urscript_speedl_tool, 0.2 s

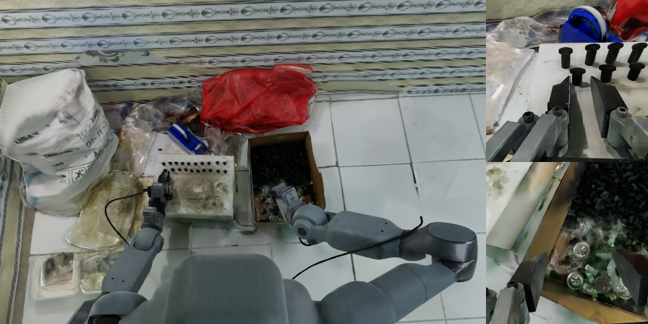R 115 1351 337, -25 86 44, 87 0 49, 60. L -287 1442 462, 8 34 94, 100 0 -9, 18. Camera 1552, 0 94 33, 100 0 0

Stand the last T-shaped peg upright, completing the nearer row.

speedl(in_tool([0.000, 0.000, 0.000, 0.00, 0.00, 0.00]), a=5) # right
rq_move(104) # right
speedl(in_tool([0.034, -0.001, -0.103, 0.00, 0.00, 0.00]), a=5) # left
rq_move(210) # left
